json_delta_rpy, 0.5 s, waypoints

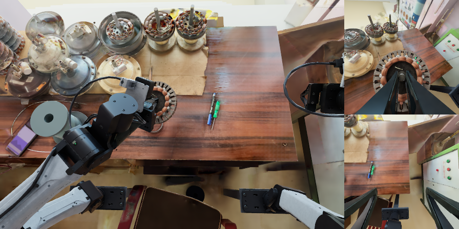R 275 -363 313, 45 -2 -89, -2 -100 1, 98. L 276 88 280, 69 -41 -59, -41 -90 14, 18. Camera 57 5 845, 30 4 -95, 2 -100 -4

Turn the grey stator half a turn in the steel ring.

{"right": {"position": {"x": 0.0, "y": 0.0, "z": 0.1}}, "left": {"position": {"x": 33.2, "y": 28.4, "z": 9.1}, "rotation": {"roll": 17.2, "pitch": -18.4, "yaw": 7.7}, "grip": 0.00}}
